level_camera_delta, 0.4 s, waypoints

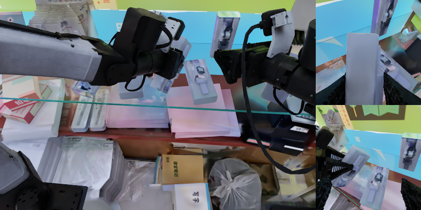R 150 338 367, -50 30 81, 86 22 45, 93. L 22 411 437, 50 56 66, 81 -5 -58, 45. Camera 539, -4 82 57, 100 5 0

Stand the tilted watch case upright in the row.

R465499494512492508501 L511449500539523476481
